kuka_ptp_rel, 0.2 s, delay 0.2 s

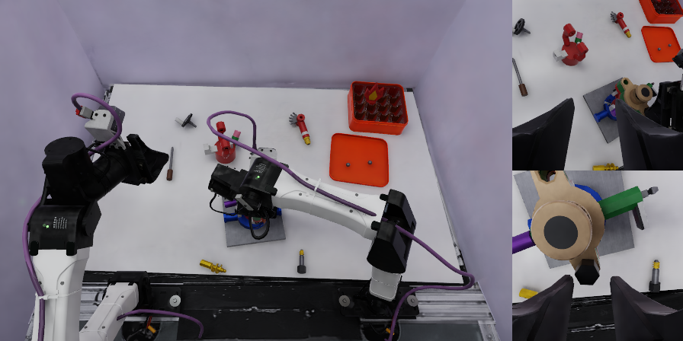R joints 65 105 98 -74 28 70, 197 4 171, 48 -8 -87, -12 -99 2, 34. L joints 0 45 69 -43 26 -12, 232 222 360, 84 -44 -31, -34 -88 33, 39. Camera -166 15 965, 51 0 -86, 0 -100 0

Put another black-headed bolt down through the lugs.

R: PTP_REL {A1 -2.86, A2 -4.50, A3 -2.12, A4 1.92, A5 -2.92, A6 -3.81}
R: GRIP(33.6)
L: PTP_REL {A1 -8.50, A2 0.97, A3 -0.72, A4 -1.41, A5 -5.84, A6 -5.88}
L: GRIP(39.2)
